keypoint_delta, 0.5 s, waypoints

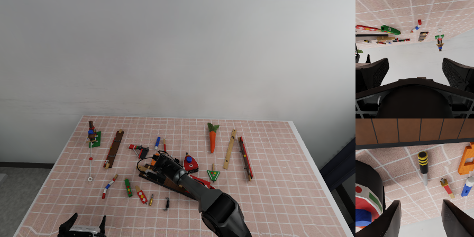R -43 798 494, 8 82 57, -93 -15 34, 41. L -330 759 230, 2 36 93, -99 -11 7, 100. Camera 890, 0 71 70, 100 0 0

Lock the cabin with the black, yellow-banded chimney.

R472546497516477522519496505 L500500500
